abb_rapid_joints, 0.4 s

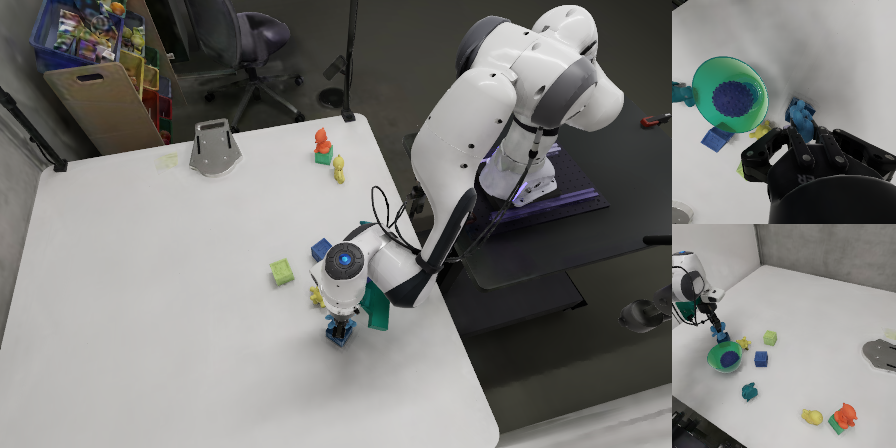R joints 26 44 -1 -104 0 146 50, 580 263 117, -1 -2 -100, 41 91 -3, 29. Camera 679 550 1040, -15 -52 -84, -96 27 0
MoveAbsJ [26.0,44.2,-1.4,-103.6,0.2,145.9,50.1], vmax, fine, tool0;
g_MoveTo 29.1;

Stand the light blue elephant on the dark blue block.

MoveAbsJ [26.0,45.7,-1.4,-102.0,0.3,146.2,50.3], vmax, fine, tool0;
g_MoveTo 0.1;
